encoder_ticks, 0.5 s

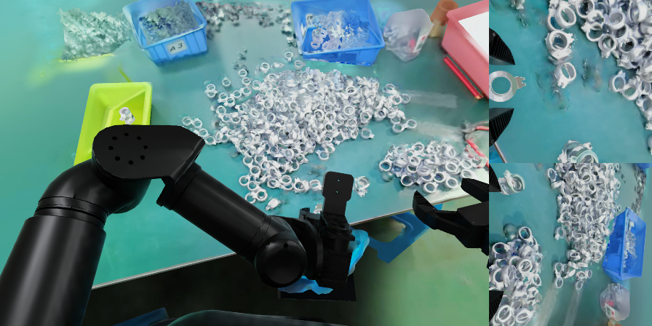R joints 24 -16 -31 -154 -8 71 39, 373 -338 121, 80 21 -56, 27 -96 2, 94. L joints -87 2 -121 -115 136 -27 78, 333 -119 19, 49 -9 -87, -18 -98 0, 48. Camera 150 0 698, 43 9 -90, 4 -100 -8
2320,1869,1696,295,1960,2855,2486,94,1054,2073,675,736,3598,1741,2933,48

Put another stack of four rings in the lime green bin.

2320,1869,1696,295,1960,2855,2486,94,1061,2073,675,742,3592,1742,2934,0
